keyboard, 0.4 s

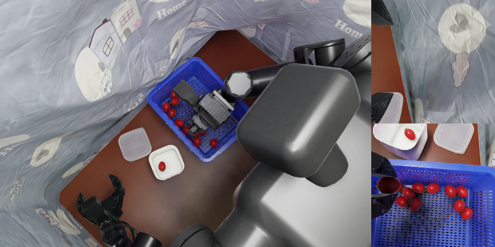R 39 1115 237, -15 99 -2, 68 12 72, 26. L -298 1099 47, -44 58 69, 84 -1 54, 103. Camera 1273, 0 98 22, 100 0 0

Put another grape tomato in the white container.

R> a30 f4 s35 k1 q5 j1 x11
